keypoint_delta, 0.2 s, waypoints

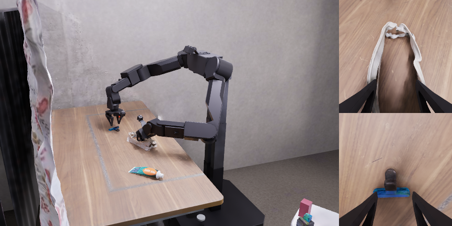R -360 747 1846, -1 100 -2, -71 -2 -70, 54. L -162 754 1634, -44 72 54, 72 -7 69, 60. Base. Camera 799, 0 34 94, 100 0 0

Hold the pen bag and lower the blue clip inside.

R502512501505498507499501500 L500500500503500503497500497 B500500500
